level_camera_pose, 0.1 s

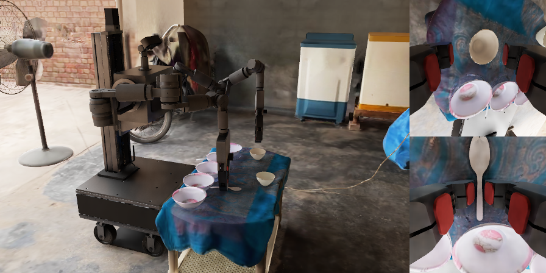R 99 867 1625, 4 100 0, -19 1 -98, 26. L 328 768 2055, -4 89 -46, -15 -46 -88, 106. Camera 878, 0 34 94, 100 0 0
R525717656504600500481501402026 L582692764496589454485454412106

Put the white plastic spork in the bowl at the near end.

R525717656503600500481501402022 L582693764495589455486455412106
